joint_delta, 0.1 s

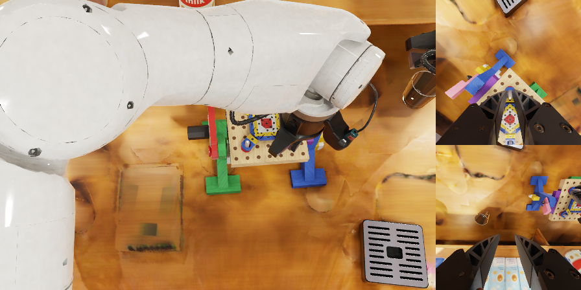R joints 70 -67 -92 -102 -24 -42 0, 464 -300 277, 29 3 -96, -5 100 2, 30. L joints -29 -97 35 -81 -50 24 -56, 388 -102 152, 7 -1 -100, -73 68 -6, 19. Camera 94 39 784, 42 -1 -91, -4 -100 0

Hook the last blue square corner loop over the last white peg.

R500500500500500500500501 L499501500494500504507512
